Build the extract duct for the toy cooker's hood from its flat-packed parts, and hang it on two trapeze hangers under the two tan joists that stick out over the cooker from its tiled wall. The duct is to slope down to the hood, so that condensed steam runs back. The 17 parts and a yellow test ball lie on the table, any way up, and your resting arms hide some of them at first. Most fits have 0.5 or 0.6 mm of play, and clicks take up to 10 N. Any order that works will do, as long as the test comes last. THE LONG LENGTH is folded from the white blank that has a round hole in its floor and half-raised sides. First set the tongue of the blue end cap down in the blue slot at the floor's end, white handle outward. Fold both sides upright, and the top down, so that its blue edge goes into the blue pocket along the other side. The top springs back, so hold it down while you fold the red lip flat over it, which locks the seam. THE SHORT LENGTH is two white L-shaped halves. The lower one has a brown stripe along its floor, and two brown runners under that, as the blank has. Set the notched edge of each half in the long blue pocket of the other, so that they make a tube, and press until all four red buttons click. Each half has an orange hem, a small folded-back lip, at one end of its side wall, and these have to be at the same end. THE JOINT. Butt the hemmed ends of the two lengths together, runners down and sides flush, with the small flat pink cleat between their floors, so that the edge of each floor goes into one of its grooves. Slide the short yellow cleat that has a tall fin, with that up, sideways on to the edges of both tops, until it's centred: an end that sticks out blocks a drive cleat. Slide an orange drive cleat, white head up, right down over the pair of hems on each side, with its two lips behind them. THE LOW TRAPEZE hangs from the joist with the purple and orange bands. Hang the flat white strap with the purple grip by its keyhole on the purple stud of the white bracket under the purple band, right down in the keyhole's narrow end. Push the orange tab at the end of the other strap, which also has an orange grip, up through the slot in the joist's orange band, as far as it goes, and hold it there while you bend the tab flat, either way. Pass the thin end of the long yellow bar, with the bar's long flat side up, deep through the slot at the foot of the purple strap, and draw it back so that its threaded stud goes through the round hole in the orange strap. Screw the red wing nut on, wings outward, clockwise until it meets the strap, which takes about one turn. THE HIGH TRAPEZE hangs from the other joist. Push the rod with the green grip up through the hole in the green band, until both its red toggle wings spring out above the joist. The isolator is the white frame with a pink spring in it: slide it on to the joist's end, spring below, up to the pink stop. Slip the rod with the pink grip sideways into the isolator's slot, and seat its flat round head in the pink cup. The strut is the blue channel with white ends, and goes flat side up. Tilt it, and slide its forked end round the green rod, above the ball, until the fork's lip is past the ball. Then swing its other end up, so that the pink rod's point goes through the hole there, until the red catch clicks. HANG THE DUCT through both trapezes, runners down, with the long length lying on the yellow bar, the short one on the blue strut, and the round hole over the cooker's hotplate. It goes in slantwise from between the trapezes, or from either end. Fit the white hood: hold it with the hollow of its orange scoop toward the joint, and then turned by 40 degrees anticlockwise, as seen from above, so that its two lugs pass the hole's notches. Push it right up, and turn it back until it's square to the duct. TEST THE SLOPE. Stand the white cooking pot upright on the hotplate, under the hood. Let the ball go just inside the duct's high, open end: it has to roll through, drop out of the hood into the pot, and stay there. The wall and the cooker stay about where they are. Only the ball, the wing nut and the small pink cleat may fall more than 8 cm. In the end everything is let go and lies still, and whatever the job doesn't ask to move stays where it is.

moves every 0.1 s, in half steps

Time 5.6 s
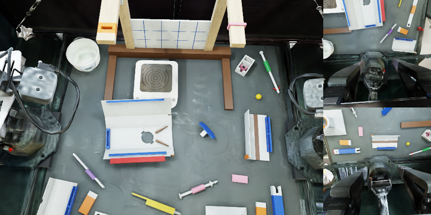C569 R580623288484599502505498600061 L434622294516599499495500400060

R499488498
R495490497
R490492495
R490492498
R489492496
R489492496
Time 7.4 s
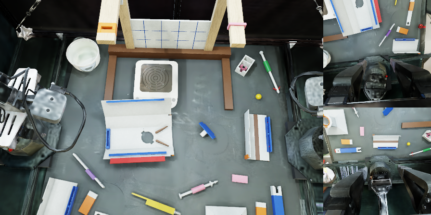C569 R580622288484599501504500600061 L436634290518598496483500401048

L503586479499524498500
L502586477499524498492
L500586476499526498492
L502586477500526500500
L502586477500524500492
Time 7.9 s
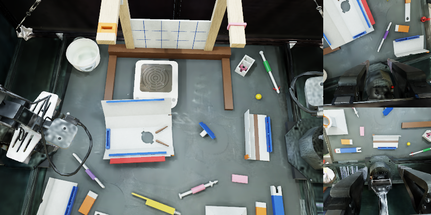C569 R580622288484599501504500600061 L437652285519598492466499406036

L502586477499524498493
L502588477499524498500
L502588477498524501500
L502588477498524501500
L502588477500524500500
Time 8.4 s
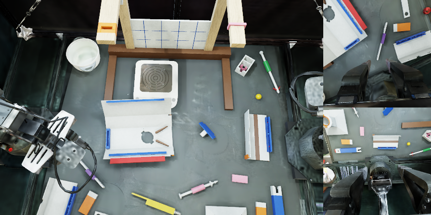C569 R580622288484599501504500600061 L439669281519597488450499413031

L500588479500524500500
L500586479500524500500
L500578482500522500500
L495560488500516500500
L494548490498512501500
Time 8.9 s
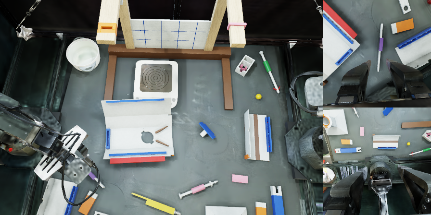C569 R580622288484599501504500600061 L440685276519597485438500422031

L495544491498510501500
L495540491498510501500
L492536494500508500500
L493530495500508500500
L492526497501508502500
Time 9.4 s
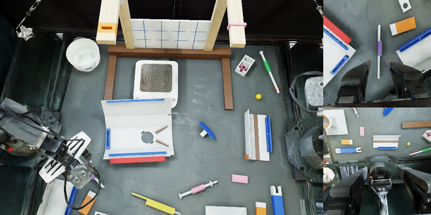C569 R580622288484599501504500600061 L441691275519597483433500426031

L493522495498506501500
L492522497498506501500
L493522498
L492518499501504502500
L491512502
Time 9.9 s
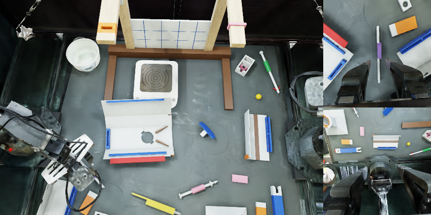C569 R580622288484599501504500600061 L441695274518597483431500428031

L491508502
L491508502
L491506502
L491506502
L493504501
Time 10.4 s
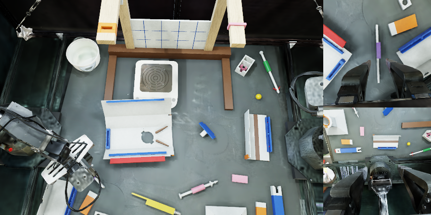C569 R580622288484599501504500600061 L440695274518597483431500428031

L496502501
hold
hold
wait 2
L508514493
L512528487499502498500
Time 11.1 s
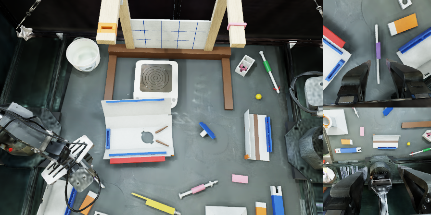C569 R580622288484599501504500600061 L441697273518597483430500429031

L509526489
L506526489
L506526489
L505530490501502502500
L505518493
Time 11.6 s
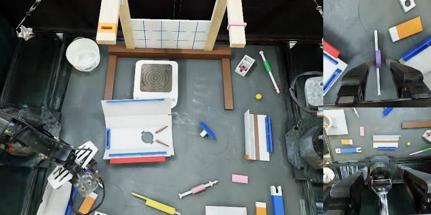C569 R580622288484599501504500600061 L443702271518597482429500430031

L503516497
L502516496
L502518496
L502518496
L502518496
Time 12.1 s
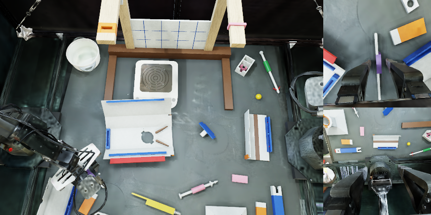C569 R580622288484599501504500600061 L444705270518597483429501430031

L502516499
L500512500
L500500500500500500500
L500500500
L500492503
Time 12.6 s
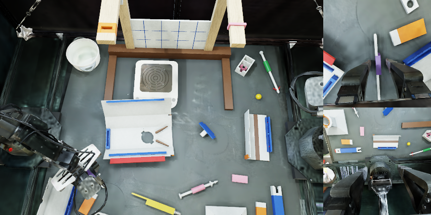C569 R580622288484599501504500600061 L444706269518597482429500430031

L500492503
L498494501
hold
hold
L497482505
L494464508
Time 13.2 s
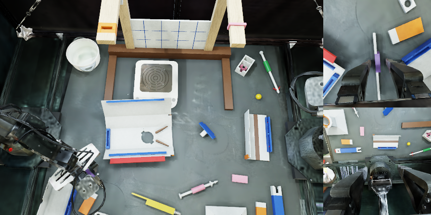C569 R580622288484599501504500600061 L443703270518597482428501431031

L494454508
L497450508
L502466506
L507482502
L508490501
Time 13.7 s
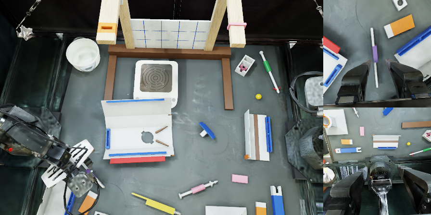C569 R580622288484599501504500600061 L440697271517597482427500431031

L511492501
L511494501
L507496499
L504498499
hold
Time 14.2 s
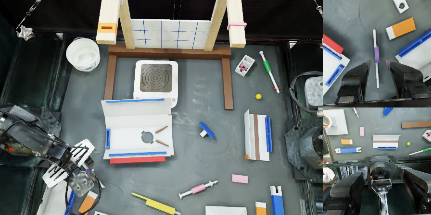C569 R580622288484599501504500600061 L442696271518597482428500430031

hold
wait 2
L502498499511500512500
L505494496523498523500
L505492493529500530500
L503490492530502532500
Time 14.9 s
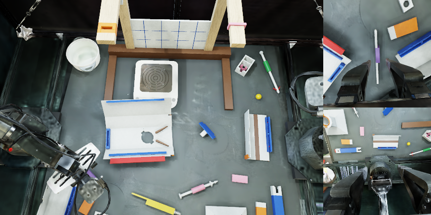C569 R580622288484599501504500600061 L443695270505600494430499428031

L502492496520504520500
L502496499509504508500
hold
hold
L497498497
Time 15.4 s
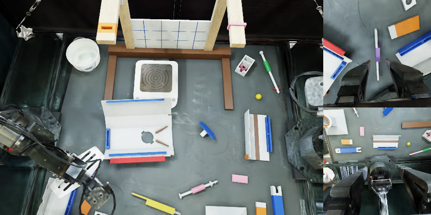C569 R580622288484599501504500600061 L443695270499600501429500429031

L497498497
hold
hold
hold
L498514501
L498528501
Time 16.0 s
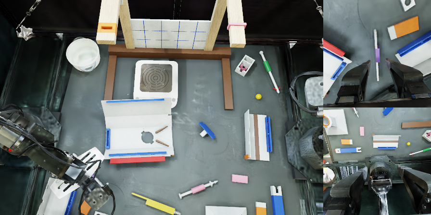C569 R580622288484599501504500600061 L444696270499600500429500430031

L497526503
L491530505
L491532508
L491532508
L490524506
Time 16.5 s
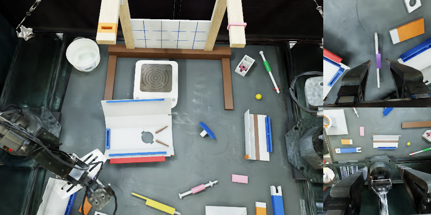C569 R580622288484599501504500600061 L444700270500600500429500430031

L490522506
L491522508
L490524506
L492524507
L491524508
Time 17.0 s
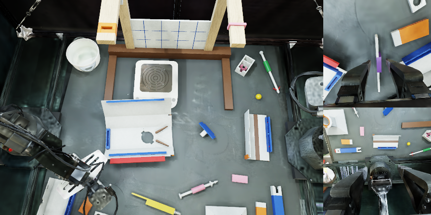C569 R580622288484599501504500600061 L444704269500600500429500430031

L491518508
L490512506
L491510508
L491508508
L490508506
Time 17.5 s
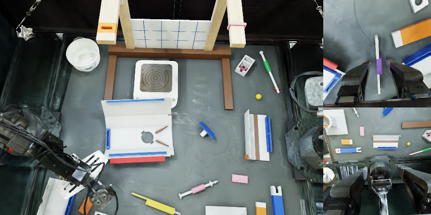C569 R580622288484599501504500600061 L444705270500600500429500430031

L491506508
L492504507
L495504504
hold
hold
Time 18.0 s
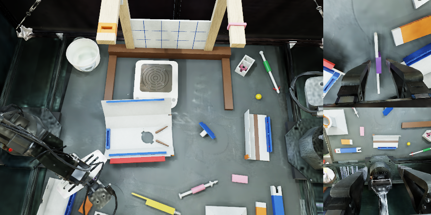C569 R580622288484599501504500600061 L443706270499600501429500430031

hold
hold
L500500500500500500468
L502500499500498500468
L500500500500500500483
L500500500500500500491
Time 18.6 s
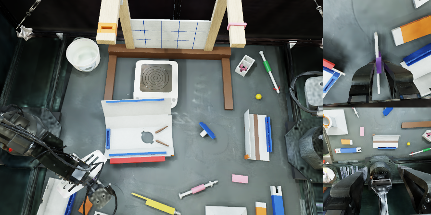C569 R580622288484599501504500600061 L443706270499600501429500430009

L500500500500498500491
L500500500500500500491
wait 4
R478514517508502503500 L500480503
R455526534519506507500 L501460504
R446532542524508506500 L505450503
R445538543525508505500 L515444514495498488491
R441542548528510505500 L521440527492494478491
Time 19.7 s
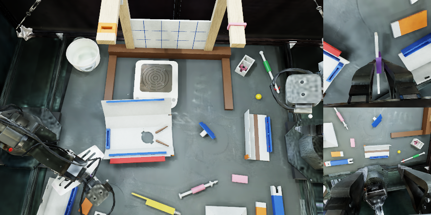C569 R570626295478596515509486599061 L443698273500600500430501428009

R446538544528510505500 L522442534490492477491
R444538546529510506500 L520446544490492477491
R443540547529510506500 L518446551489492475491
R447538546527508506500 L518450548490492477491
R446536547529508506500 L518450551489490475491
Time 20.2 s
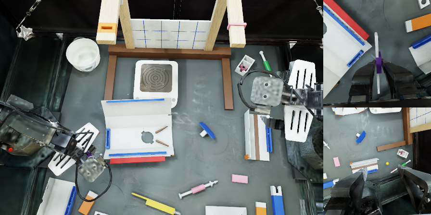C569 R557633304474589536517467593061 L447686283519598493436507424009

R445536550529510506500 L518446554489490475491
R447536546528510505500 L520448554489490475491
R449534547529510506500 L519446552489488475491
R447532549531508508500 L519446555488488474491
R449528547529508506500 L518448551488488474491
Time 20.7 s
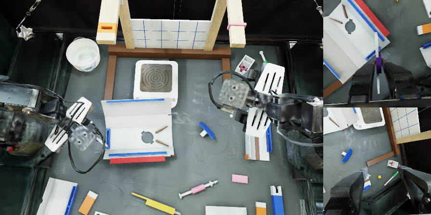C569 R544640314472578556527451583061 L451675295538592488443513419009

R446524547529508506500 L520448554488488474491
R444522549531508508500 L520444554486488475491
R449518547531508508500 L521446551487488476491
R450512549531508508500 L526440554486486472491
R448506553531510508500 L530436556487488469491
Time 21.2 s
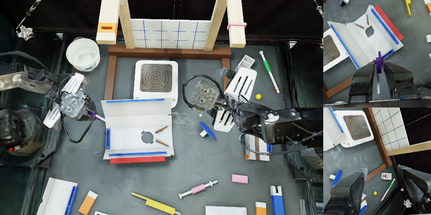C569 R532645322471563572534437569061 L454665307556582484452515413009

R451500548528510508500 L527440556488488471491
R447488552530510511500 L526442557486488472491
R438482557533510514500 L528444560485488471491
R448482553529510512500 L528452553486488472491
R448478553529510512500 L527454556486488472491
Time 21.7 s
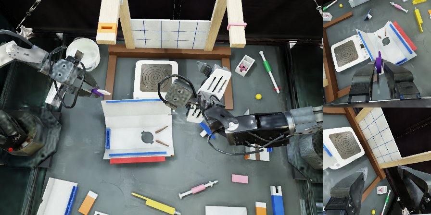C569 R519646332473546585542426553061 L458655320572567483464516408009

R442474556532512512500 L530452559487490469491
R451474550529512512500 L526458557488490474491
R450472552532512512500 L524458561488488471491
R445470556533512514500 L527456561487490469491
R453470549529510512500 L523462560489490472491
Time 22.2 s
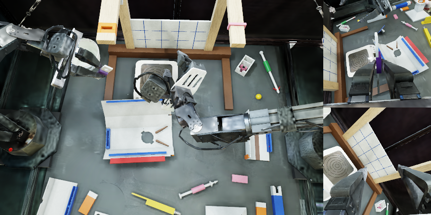C569 R506645341477525594550420534061 L462648332585550484474514404009

R452468552530510513500 L524462561489488472491
R447466554533512514500 L527458564488488468491
R453466549529512515500 L523462560491490471491
R453464549532512515500 L523460563491490471491
R448462553533512516500 L524458564488490468491
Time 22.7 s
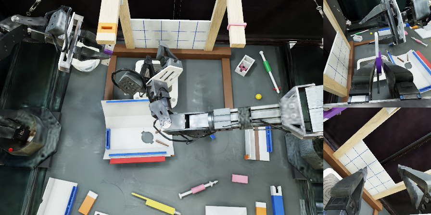C569 R493644350482505598556418514061 L466643345594532488484509402009

R457462548530510516500 L520462560491490471491
R481466533519508513500 L518460561492490473491
R499464517511504509500 L519460558492490473491
R505464509507502508500 L518464554493490474491
R508464506505502509500 L514468541496492480491
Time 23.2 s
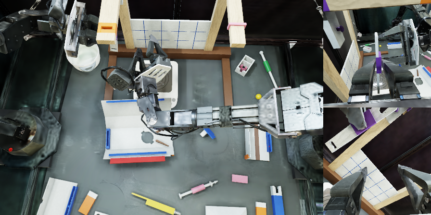C569 R488644354485496599558419505061 L469639356599514494493502400009

R508466506504502507500 L512470535497494481491
R508466506505502506500 L511472531500496484491
R507470508504502507500 L508474527500496484491
R507474508502502506500 L507474523499496487491
R507478505 L507476523501496489491
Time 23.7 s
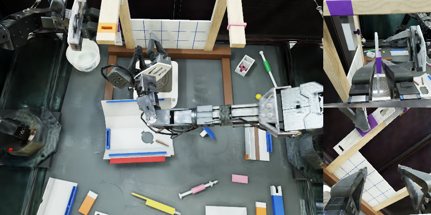C569 R488642355486494599560420504061 L470636361600506497497499400009

R504484502 L506476522501496489491
R503486497 L506476522501498489491
R502494499 L504476520502498490491
L503478513503498492491
L502480509505498493491
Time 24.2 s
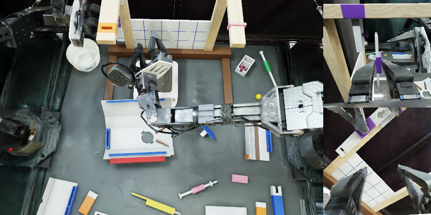C569 R489640355486493599561421503061 L471635364600502498498498400010

L502482506503500495491
L501484504
L502486506
L501482507
L501488504
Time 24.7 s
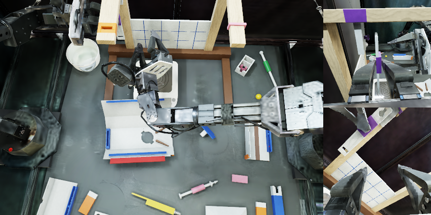C569 R489640355486493599561421503061 L471634365600501498498498400010

L501492502
hold
hold
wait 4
L500496497
L505492493501500502491
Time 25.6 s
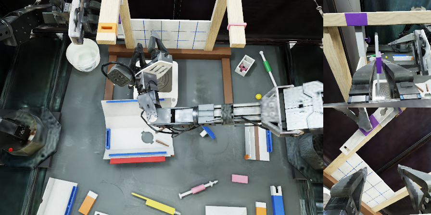C569 R489640355486493599561421503061 L471633365600500498498499400010

L505490490
L507486486503502503491
L508488488
L506488492
L504492499
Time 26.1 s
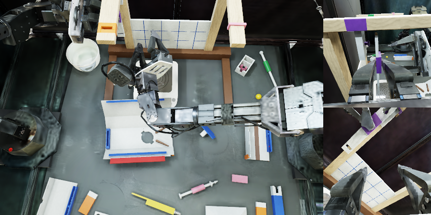C569 R489640355486493599561421503061 L472631365600501499499500400010

L503494503
L503496500
hold
hold
hold
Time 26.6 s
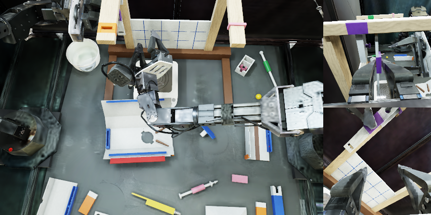C569 R489640355486493599561421503061 L472630365600501498498501400010

hold
hold
L503500500
L503502503
L504502505
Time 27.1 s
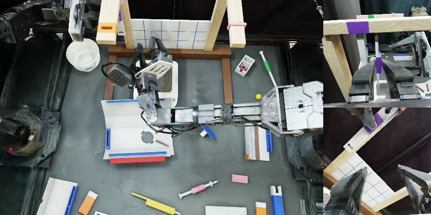C569 R489640355486493599561421503061 L472631366600502498498500400010

L504500505
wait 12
L500500503
hold
L498500504
L498502504
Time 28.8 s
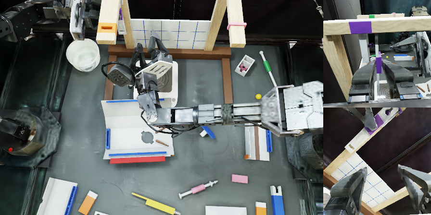C569 R489640355486493599561421503061 L473631366600502498498500400010

L498500504
hold
L497498503
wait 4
L497498505
L497498505
L497500505
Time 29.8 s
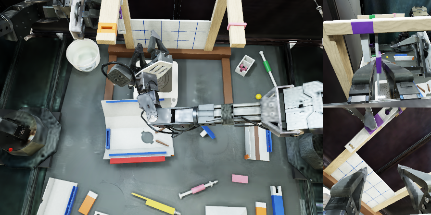C569 R489640355486493599561421503061 L472631367600502498498500400010

L500498506
L500500506
L500500506
L500500506
L500498506
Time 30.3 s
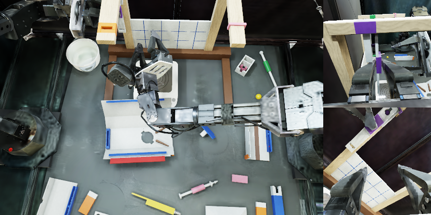C569 R489640355486493599561421503061 L472631368600502497497500400010

L499500508
L499500508
L499500508
L498498507
L498500507
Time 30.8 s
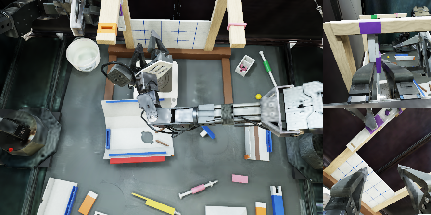C569 R489640355486493599561421503061 L472631369600502497497500400010

L501502504
L500500506
L500498506
L500500506
L500500506
L498500504
L498500504
L498500504
hold
L498498504
hold
L500500500
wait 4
L497502503
L496504501
L497506500
L499506498
L500510500
L502512499
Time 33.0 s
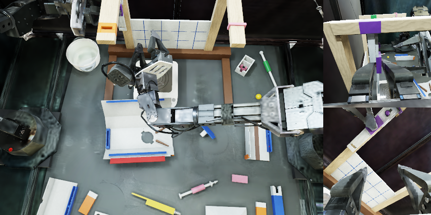C569 R489640355486493599561421503061 L473631370600501497497501400010

L502516499
L500516500
L497518500
L496518501
L496520501
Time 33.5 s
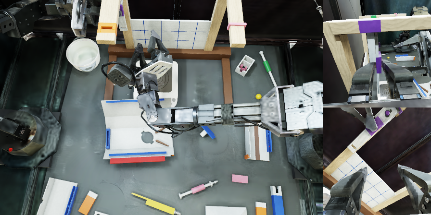C569 R489640355486493599561421503061 L473631370600500497497501400010

L496522498
L494522500
L496522498
L496520498
L496518498
L496520501
L496518498
L496520498
L496520498
L494520500
L494520500
L494520500
L496520498
L494520500
L494514500
L496508498498500501491
L497504500
L497500500500500500491
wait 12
L496502501
L496506501
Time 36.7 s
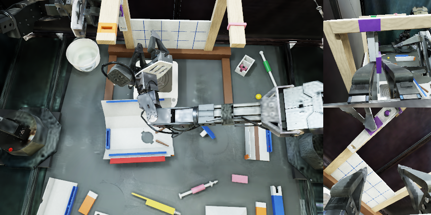C569 R489640355486493599561421503061 L473631370600500497497501400010

L497506500
L500508500
L502510499
L504512499
L504516499
L503518500
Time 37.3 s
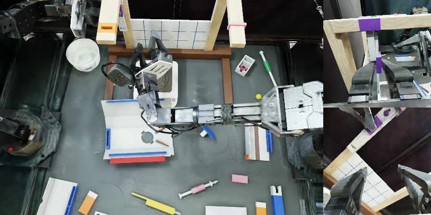C569 R489640355486493599561421503061 L473631370600499497497502400010

L503518500
L501522502
L501520502
L502520499
L502518499
